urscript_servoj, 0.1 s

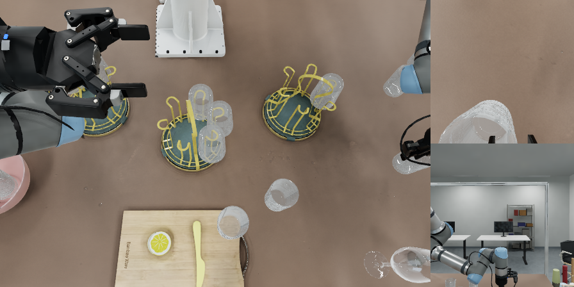R joints 62 -36 62 36 128 50, 594 -65 539, 1 100 0, 100 -1 -1, 88. L joints -66 -102 -81 -109 -127 -32, 575 636 87, 0 7 -100, 0 -100 -7, 37. Camera 834 -16 815, -40 9 -91, 7 100 7
servoj([1.0739, -0.6205, 1.0902, 0.6260, 2.2425, 0.8789]) # right
rq_move(0) # right
servoj([-1.1494, -1.7832, -1.4133, -1.8987, -2.2240, -0.5578]) # left
rq_move(146) # left

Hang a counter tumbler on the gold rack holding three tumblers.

servoj([-1.1409, -1.7855, -1.4032, -1.9132, -2.2206, -0.5596]) # left
rq_move(255) # left
